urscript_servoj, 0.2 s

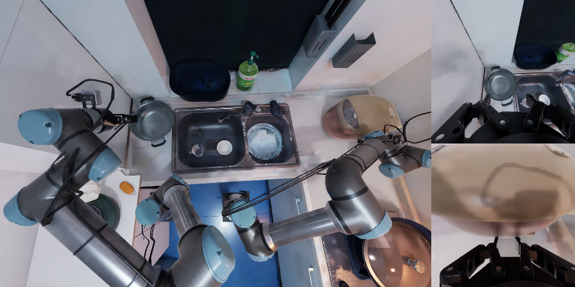R joints -153 -146 -53 -57 119 -243, 387 -997 67, 52 4 -85, 6 -100 -1, 45. L joints -45 -53 -112 -85 70 -138, 373 271 416, 48 0 -88, 0 -100 0, 88. Camera 106 -89 990, 27 0 -96, 1 -100 0
servoj([-2.6787, -2.5533, -0.9337, -0.9957, 2.0701, -4.2428]) # right
rq_move(125) # right
servoj([-0.7840, -0.9175, -1.9483, -1.4824, 1.2217, -2.4130]) # left
rq_move(0) # left

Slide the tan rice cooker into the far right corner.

servoj([-2.6812, -2.5700, -0.9449, -0.9656, 2.0701, -4.2443]) # right
rq_move(124) # right
